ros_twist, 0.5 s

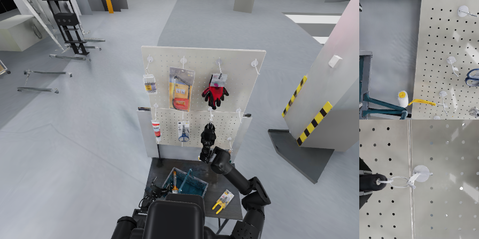R 631 -148 597, 98 -18 0, -18 -98 1, 22. L 450 145 202, 89 -45 3, -45 -89 12, 107. Camera -113 -1 1406, 70 4 -71, 6 -100 0

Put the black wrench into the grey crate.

right_twist: {linear: {x: -0.052, y: 0.000, z: 0.024}, angular: {x: 0.00, y: 0.01, z: 0.00}}
right_gripper: {position: 0.000}
left_twist: {linear: {x: 0.000, y: 0.000, z: 0.000}, angular: {x: 0.00, y: 0.00, z: 0.00}}
left_gripper: {position: 0.107}
